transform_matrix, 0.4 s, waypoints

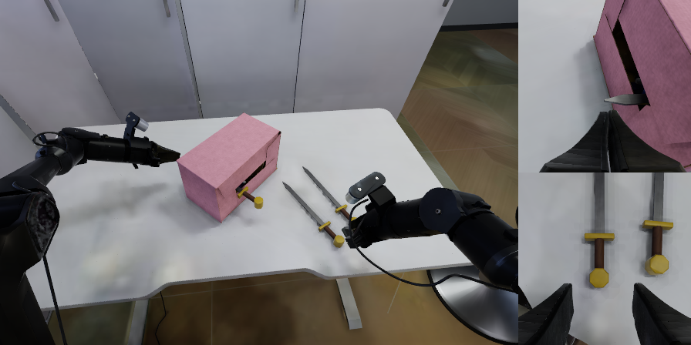R 252 -232 107, 42 22 -88, 48 -88 2, 41. L 494 180 105, 34 -77 -55, -78 -55 29, 0. Camera -15 -10 607, 65 -5 -76, -7 -100 0
right matrix: 0.766 0.484 0.423 0.252 0.434 -0.875 0.215 -0.232 0.474 0.018 -0.880 0.107; gripper: 0.041
left matrix: 0.525 -0.781 0.339 0.494 -0.328 -0.553 -0.766 0.180 0.785 0.291 -0.546 0.105; gripper: 0.000

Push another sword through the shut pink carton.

right matrix: 0.774 0.483 0.409 0.259 0.427 -0.876 0.225 -0.226 0.467 0.000 -0.884 0.035; gripper: 0.042
left matrix: 0.524 -0.782 0.338 0.494 -0.330 -0.552 -0.766 0.180 0.785 0.290 -0.547 0.105
